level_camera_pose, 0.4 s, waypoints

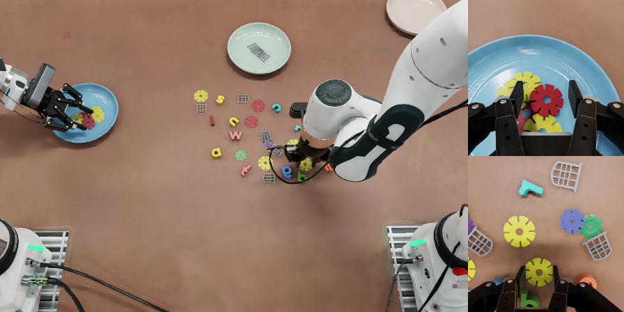R 205 1072 472, 0 100 0, 100 0 0, 40. L -419 1053 598, 77 62 -16, -20 0 -98, 53. Camera 1083, 0 91 42, 100 0 0
R551768368500600500600500500040 L395763400577562484480500402053

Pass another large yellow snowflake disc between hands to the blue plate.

R551768368500600500600500500055 L395763400577561484480500402053
